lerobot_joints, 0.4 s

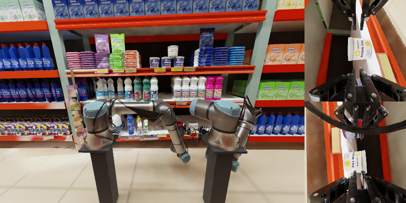R joints 35 13 115 -289 -32 79, 490 -424 -302, 98 8 -17, 17 -8 98, 16. L joints 18 5 64 -234 -46 -101, 542 -292 -298, 87 -45 -19, -17 8 -98, 15. Camera -559 14 277, 97 4 -25, 4 -100 -2
{"right_j1.pos": 35.0, "right_j2.pos": 12.7, "right_j3.pos": 114.6, "right_j4.pos": -288.8, "right_j5.pos": -31.9, "right_j6.pos": 79.5, "right_grip.pos": 18, "left_j1.pos": 18.0, "left_j2.pos": 4.8, "left_j3.pos": 63.9, "left_j4.pos": -233.6, "left_j5.pos": -46.0, "left_j6.pos": -100.9, "left_grip.pos": 17}

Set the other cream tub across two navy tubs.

{"right_j1.pos": 34.6, "right_j2.pos": 13.1, "right_j3.pos": 113.5, "right_j4.pos": -287.4, "right_j5.pos": -31.6, "right_j6.pos": 79.0, "right_grip.pos": 17, "left_j1.pos": 18.1, "left_j2.pos": 5.8, "left_j3.pos": 62.0, "left_j4.pos": -232.3, "left_j5.pos": -46.3, "left_j6.pos": -101.4, "left_grip.pos": 18}
